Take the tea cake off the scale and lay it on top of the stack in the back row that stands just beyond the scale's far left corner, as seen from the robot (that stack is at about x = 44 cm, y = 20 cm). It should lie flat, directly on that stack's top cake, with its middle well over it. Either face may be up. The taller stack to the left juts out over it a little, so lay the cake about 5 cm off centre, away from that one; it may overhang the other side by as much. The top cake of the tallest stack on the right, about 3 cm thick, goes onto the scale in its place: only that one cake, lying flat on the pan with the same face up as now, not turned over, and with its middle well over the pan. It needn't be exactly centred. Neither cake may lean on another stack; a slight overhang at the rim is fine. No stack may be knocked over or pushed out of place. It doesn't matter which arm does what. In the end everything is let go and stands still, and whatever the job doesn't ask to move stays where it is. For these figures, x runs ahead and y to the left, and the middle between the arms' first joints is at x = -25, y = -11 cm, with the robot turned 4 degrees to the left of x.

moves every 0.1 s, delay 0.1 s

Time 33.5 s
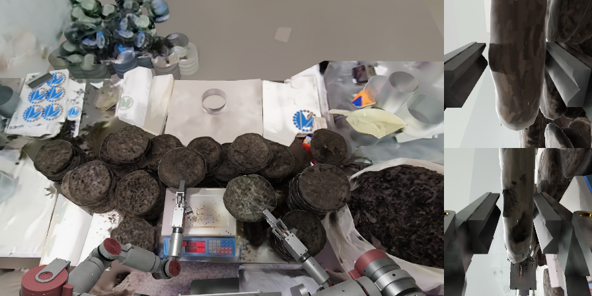C561 R537786332441511580507599492028e593748204 L451801372505509599500600491050e395756292

R486504501 L496499509
R486505500 L496500510500498500490
R486505500499499500490e505504503 L497500510
R486504501e510506503 L498499508
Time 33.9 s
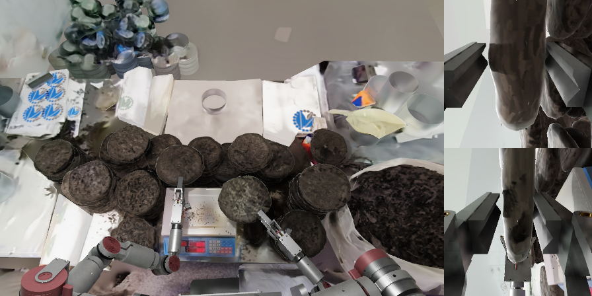C561 R531789332440512579508599491028e591749206 L448801376503509600500600491050e395755294

R487505500 L498499509499499500490
R486505500499499500490 L496500510
R486505501 L497500509
R486505501500499499490 L497500509499499500490
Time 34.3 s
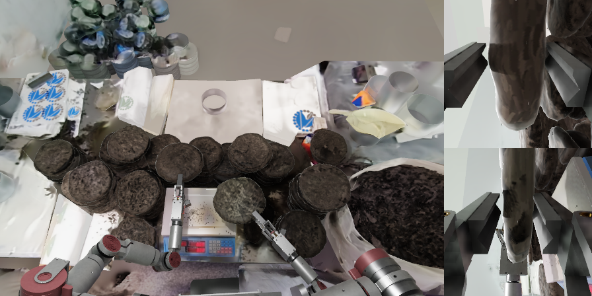C561 R526792332440513579509599490028e592751207 L448801379502510599500599490050e395754295

R486505501e503506505 L497500510
R485505500500499500490e505506505 L497500510
R486505500499498500490 L496500509500499499490
R487504501 L496500509
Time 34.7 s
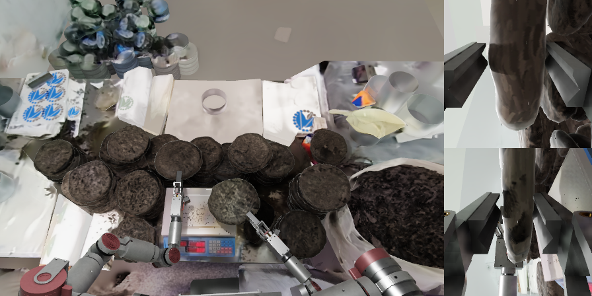C561 R521794332439514578509599489028e591752209 L446802383501511599500599489050e394753296

R486504501 L497500510499499500490
R486505500499499500490 L498500509
R486504500e500505506 L497500509500499500490
R486505501 L496500510
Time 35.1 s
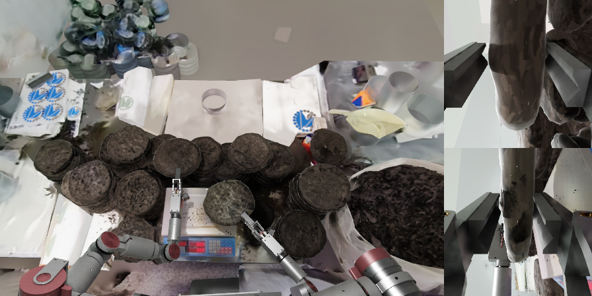C561 R515797332438516577511599488028e589753211 L445802386500512599500599488050e394752297

R485505501500498500490 L497500509499499500490
R486505501 L497500510
R486504501500499499490 L496500510500499500490
R486504500 L496500509500499500490
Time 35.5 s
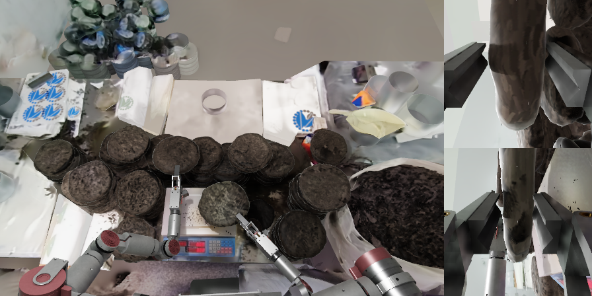C561 R510800332437517576511599488028e588755213 L443802390499513599501599487050e394752298

R486504500499499500490e499505506 L497500509499499500490
R486504501e502506507 L498500509
R486505501 L497500510500499500490
R486505501500499500490 L496501510499498500490
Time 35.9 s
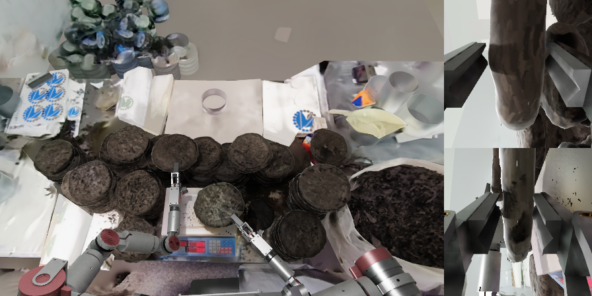C561 R505802332436518575512598487028e586756215 L442802394497513599500599487050e395751299

R485504501499498499490 L497500509
R486504501 L498500509
R487504500 L497500509
R492501500 L498500505
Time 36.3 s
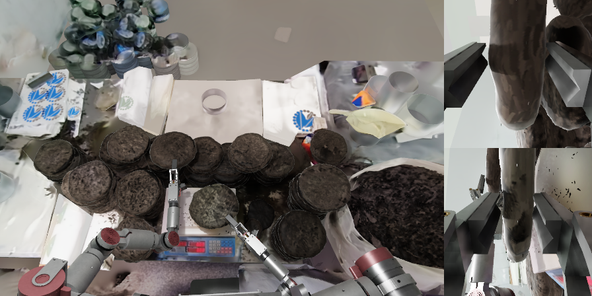C561 R499805332435520574514598486028e584757217 L440803398496514599500599486050e395750300

R492501501e500503504 L498500505500499499490
R490503501e500504506 L498500507
R489502500499499500490 L498500507499499500490
R491501501 L499500506
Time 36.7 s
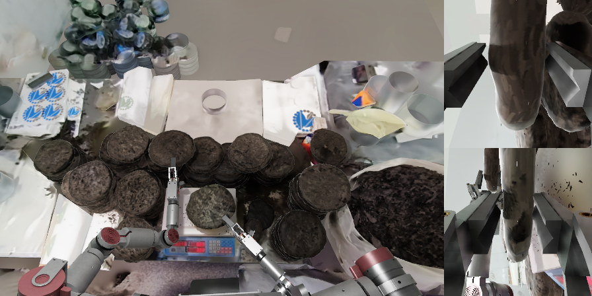C561 R496807332435520574514598485028e582758219 L438803400495515599501599485050e395750300

R492502501 L499499505
R492502500 L499499505
R493501500500499500490 L498500505
R493501501 L498500504
